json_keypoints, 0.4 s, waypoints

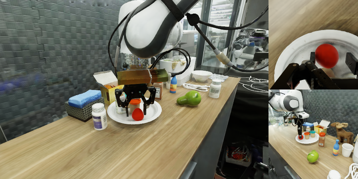R 594 113 33, 0 0 -100, 64 77 0, 56. Camera 299 432 298, 64 -68 -37, -73 -68 -3
{"arm": {"points": [594.8, 113.1, 152.6, 570.1, 84.3, 32.6, 618.5, 142.6, 32.6]}}

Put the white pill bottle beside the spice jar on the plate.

{"arm": {"points": [581.0, 68.4, 214.8, 552.1, 34.8, 94.9, 608.4, 102.8, 94.7]}}
